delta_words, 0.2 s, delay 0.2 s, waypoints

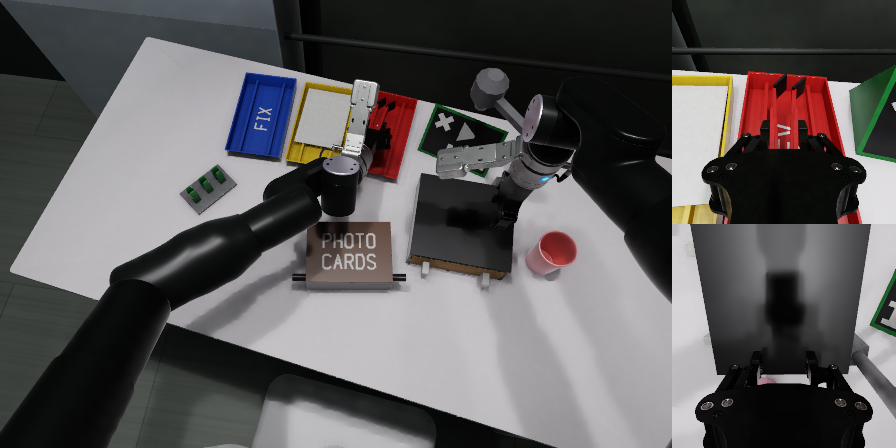R 284 732 317, 0 100 0, 20 0 98, 39. L 81 801 530, 30 52 80, 95 -11 -29, 25. Camera 855, 0 93 37, 100 0 0

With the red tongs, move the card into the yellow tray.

R right 0 tipaway 0 open 1 L right 11 down 34 away 8 tipaway 4 cw 4 tipleft 6 close 2
